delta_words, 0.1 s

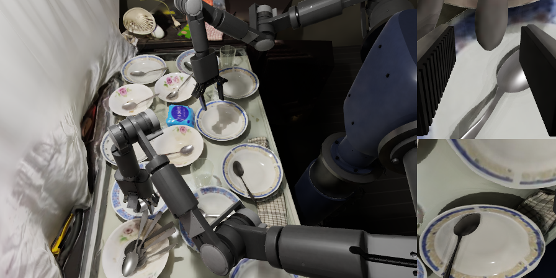R 15 658 617, 18 96 -22, 79 -1 61, 72. L -205 755 259, -2 99 -13, -99 0 14, 36. Camera 850, 0 82 57, 100 0 0

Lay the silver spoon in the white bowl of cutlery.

R right 0 open 3 L right 1 up 44 away 8 tipaway 0 open 2
